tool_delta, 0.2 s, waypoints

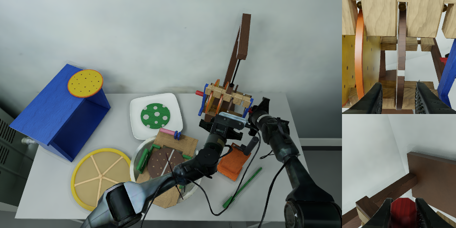R 301 756 459, 4 68 74, -29 71 -64, 17. L 176 703 404, 38 33 86, 92 -2 -39, 26. Camera 944, -2 86 51, 100 2 0

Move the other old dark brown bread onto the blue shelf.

R499499500500500501483 L503501515500499502501
